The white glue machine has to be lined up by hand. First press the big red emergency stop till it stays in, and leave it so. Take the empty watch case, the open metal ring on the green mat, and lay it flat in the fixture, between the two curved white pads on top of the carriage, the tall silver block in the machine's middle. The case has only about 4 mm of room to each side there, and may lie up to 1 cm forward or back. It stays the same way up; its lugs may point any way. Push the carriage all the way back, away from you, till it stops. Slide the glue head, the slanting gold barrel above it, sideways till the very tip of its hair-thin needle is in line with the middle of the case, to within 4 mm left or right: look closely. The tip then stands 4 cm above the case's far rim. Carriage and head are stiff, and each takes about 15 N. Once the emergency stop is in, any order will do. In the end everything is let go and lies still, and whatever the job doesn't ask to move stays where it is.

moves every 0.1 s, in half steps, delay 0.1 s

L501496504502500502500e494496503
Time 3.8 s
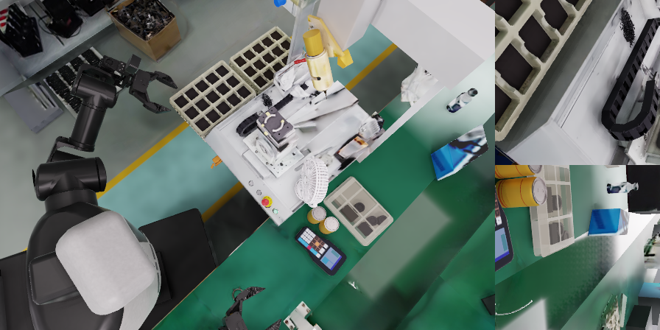C571 R526751227585528546548499412093e394723157 L436752399581557486483500401092e360732327

L499482510509498505500e479484509
L504464518520498512500e460466517
L510450517526502517500e445446527
L525444505531506520500e438428538
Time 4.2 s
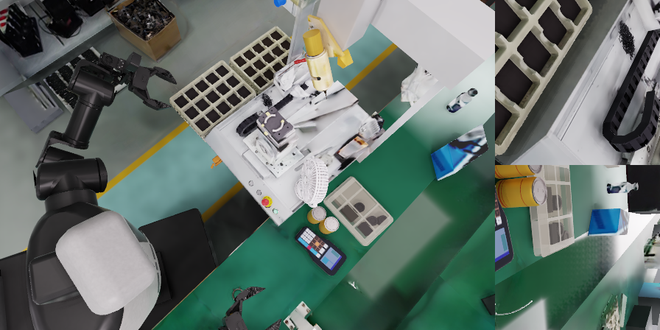C571 R526751227585528546548499412093e394723157 L437747402578562493485508402092e355727329

L541450487533510522500e437414543
L557464456533518524500e444400550
L567488425530524526500e457392556
L567514394524530529500e474390560
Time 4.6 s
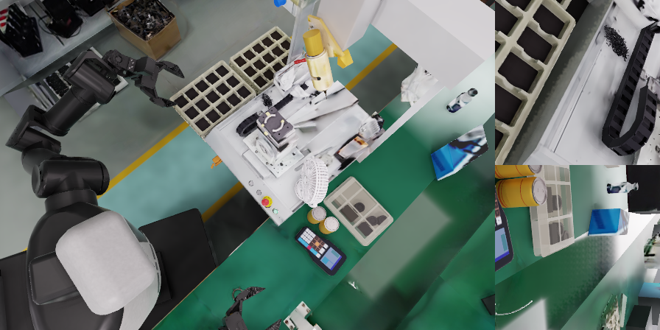C571 R526751227585528546548499412093e394723157 L446738398569573503475528407092e344710338

L557540367518532528500e492396560
L539558350514534526500e505404556
L514568341507534525500e517416552
L494568349505530524500e524432545
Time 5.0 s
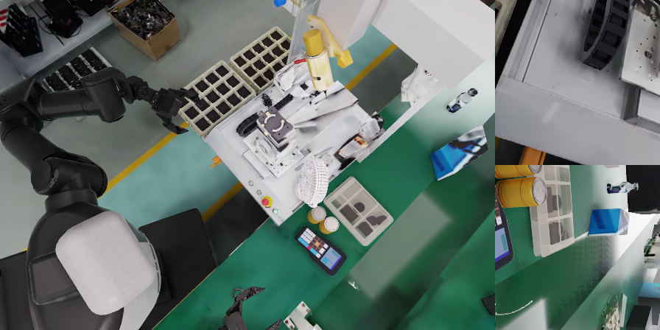C571 R526751227585528546548499412093e394723157 L457746371555584500451532419092e342690350

L481558369503526520500e527450539
L476542394500522514500e524466527
L480526436499514510500e514480516
L491510475499506504500e507492507
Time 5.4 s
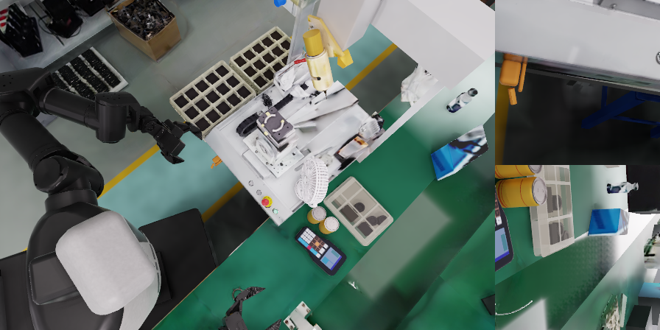C571 R526751227585528546548499412093e394723157 L454756348544590493435526428092e346680356

L499502496
hold
hold
hold
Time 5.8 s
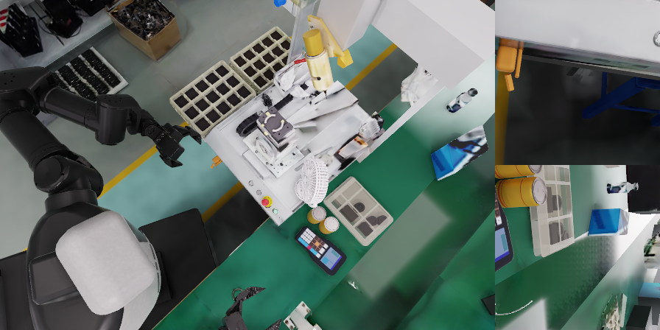C571 R526751227585528546548499412093e394723157 L453757346543590492434525429092e347679357

L504500499e504500503
L515502494500502498500e514498512
L531504488497504496500e529496522
L544506478495506495500e543494533
L555506471495506493500e556492539
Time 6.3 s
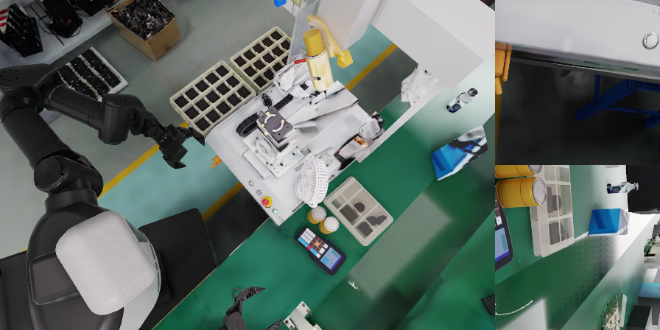C571 R526751227585528546548499412093e394723157 L458758344545589490433525430092e351679361

L564508463493506493500e570492543
L571508456493508493500e583490546
L578506451493506493500e595486544
L582506445493504493500e606484541
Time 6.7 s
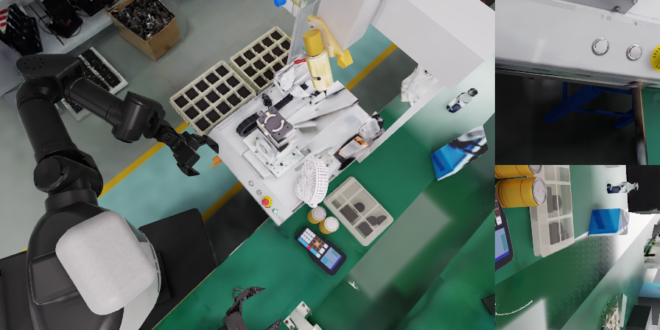C571 R526751227585528546548499412093e394723157 L471759336549586484433526431092e366677369

L584506445493502493500e615484533
L581508441493498495500e620484525
L581508441496496497500e627482516
L575508442500494498500e631478503
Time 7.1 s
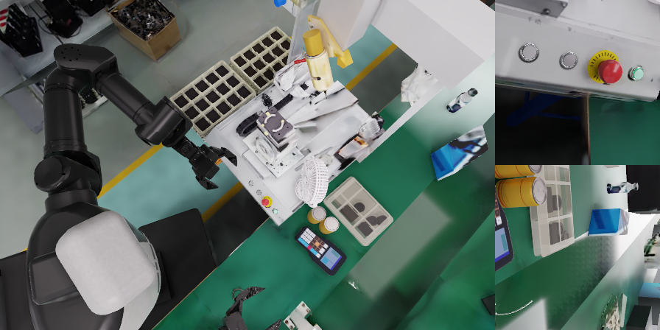C571 R526751227585528546548499412093e394723157 L488760324554582480435525428092e389674375

L571508444502492500500e630480491
L565508445504490501500e625480482
L560508450506488501500e619482472
L552508453508488501500e610482463
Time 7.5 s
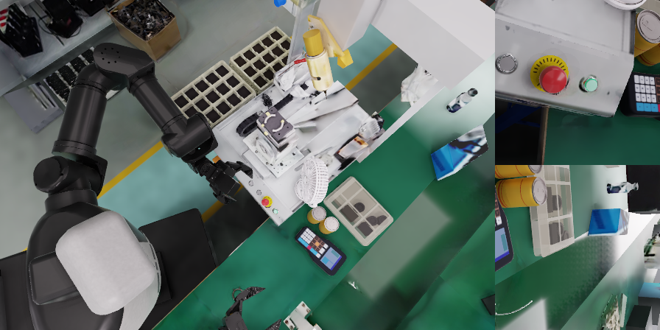C571 R526751227585528546548499412093e394723157 L502762313555582486442526423092e415670373

L543508460510488503500e600484459
L536508463512490502500e589486456
L530506468512490500500e577488456
L521506473510492503500e563490459
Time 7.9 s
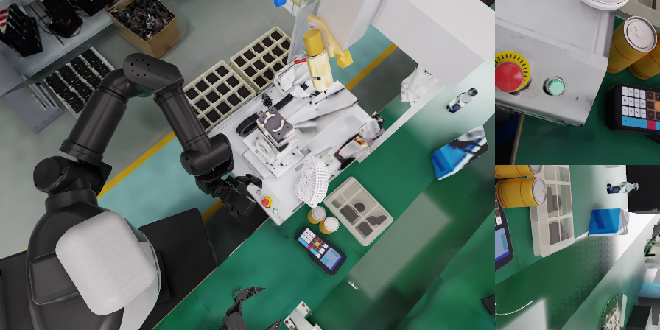C571 R526751227585528546548499412093e394723157 L511763305555584497449531420092e434667365

L516504480510494503500e550492463
L512500486508494501500e537494471
L507500491e520496483
L504500497e507498493
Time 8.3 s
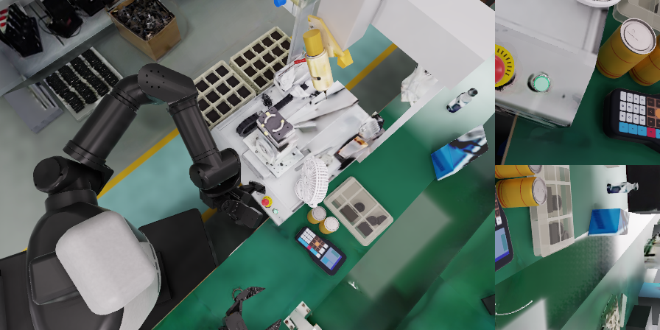C571 R526751227585528546548499412093e394723157 L513764302553584505453535419092e443665359

hold
hold
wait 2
R504488499501500496500 L502504502502500500460
R506476501503500494500 L503506504502500500460
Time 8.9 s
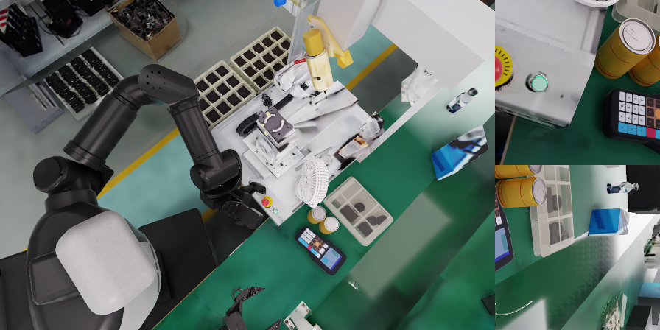C571 R526750227585527546548499412093e394723157 L514764302554584505453535419090e444665358

R508474499505502491500e516492470 L503508506500500500460
R508470501505502491500e521490463 L503510506500500500460
R501490504 L501508504500500500460
R502484502503500496500 L500508502498500500460
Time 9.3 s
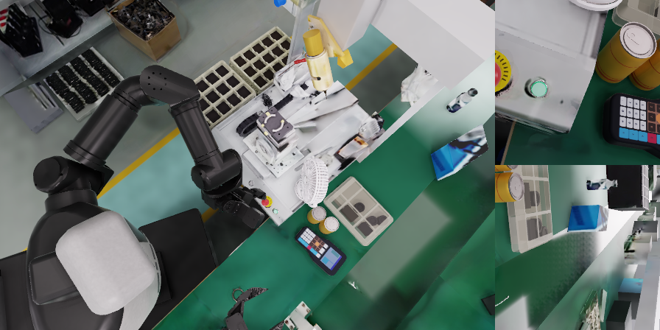C571 R528745227586521546547499412093e397722153 L515765303554584506453536419039e444666358

R504474499505500493500 L500508502498500500467
R504476499505500493500e511492478 L501510506500500502482
R506472499505502491500e515492476 L501510504
R502488502 L500506502
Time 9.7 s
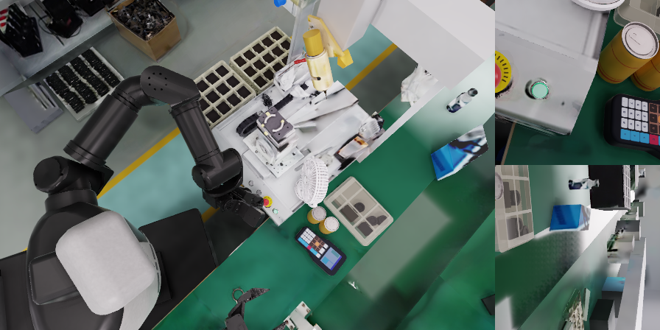C571 R529740227588516546546500411093e397722152 L515766303554584506453536419000e444666358

R500488502501500496500 L498508502
R502478500503500494500 L501510504
R504472497503500492500 L501512504
R504472497505502491500e507496491 L501510504
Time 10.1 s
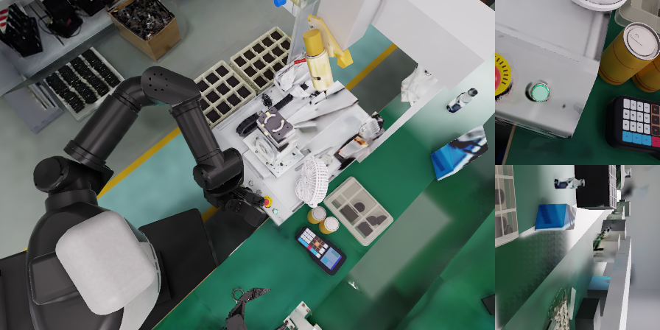C571 R529735227588510546546499411093e399721150 L516767304554584506453536419000e444667358

R502484498e507496489 L500508502
R500488500502500498500 L500508502
R502478498503500494500 L502510502
R502468498505500491500 L503510504
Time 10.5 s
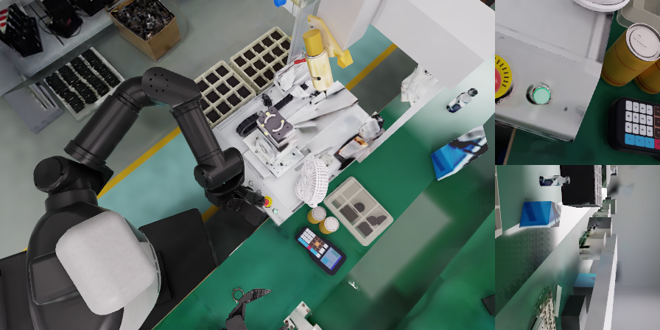C571 R530731226589505545545499411093e399721149 L516769305554584506453536419000e444667358

R502474498503500492500 L501510504
R501472496505502491500 L500510502
R501472496505502491500 L500508502
R501472496503502494500e505498493 L500508502
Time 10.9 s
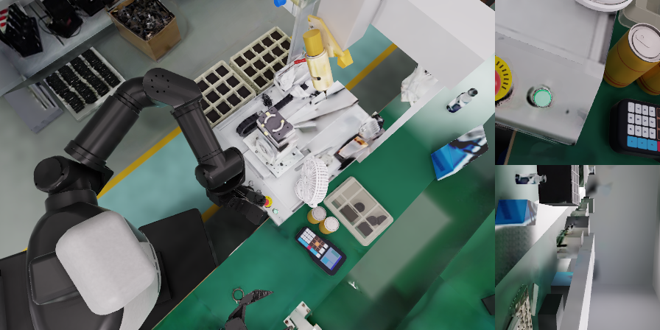C571 R530725226589498545545499411093e399721149 L517770306554584506453536419000e445668358

R501472496503500494500e507498491 L502508502
R500480500503500494500 L500508502
R498484498503500494500 L501508504
R499478496505500493500 L501508504
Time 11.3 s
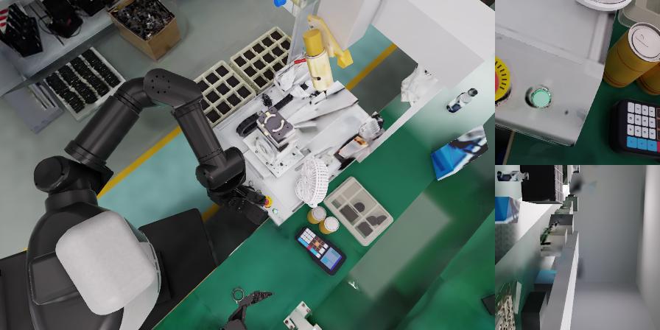C571 R530720225589492544544499410093e399721149 L518771306554584506453536419000e445668358

R499474496503502494500 L500508502
R499474494503502494500 L500510502
R499478496503500494500 L501510504
R500492498e507498491 L501510504
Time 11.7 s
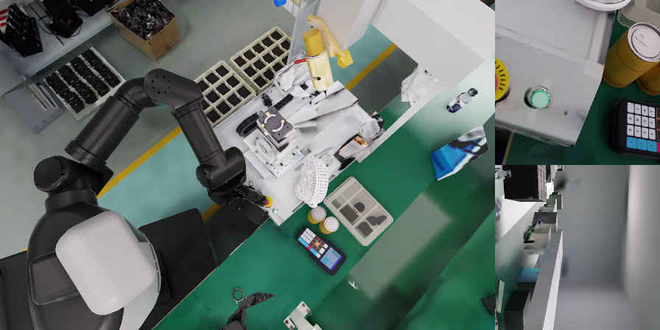C571 R530715225589487543544500410093e399721149 L518771306554584505453536420000e445668358

Re507496491 L499510506
L493502505500498500540
L488496502500498500540
L488492500500500502540
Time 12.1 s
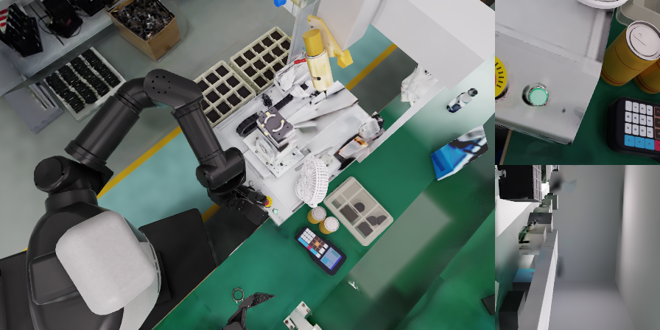C571 R530714224589486543544499410093e400721148 L518771306554584505453535419015e445668358

L489490493500500502533
L493488491500500500521
L493488491500502500511
L493488491
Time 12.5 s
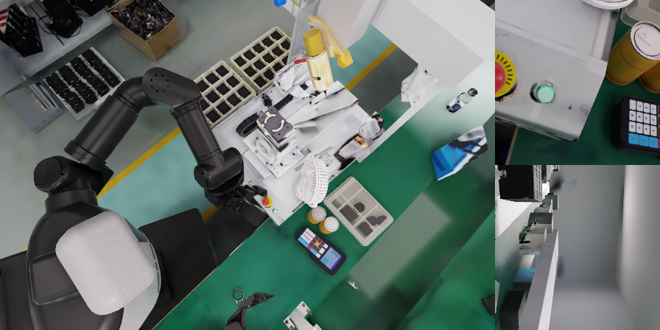C571 R530714224589486543544500410093e400721148 L515769305553584506453535419055e444668358

L495488493
L495490495
L495492495
L493492495
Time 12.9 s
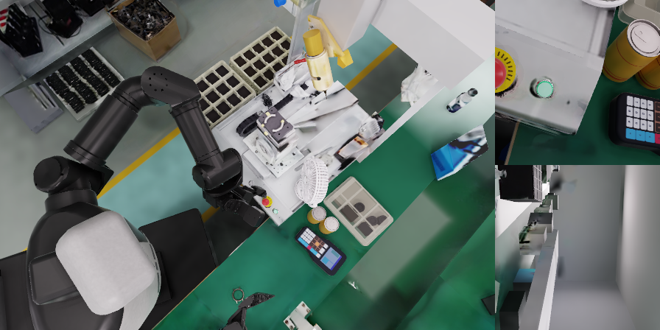C571 R530714224589486543544500410093e400720148 L514767304553584506453535419057e444667358

L493492495
L495490495
L495490495
L495490495
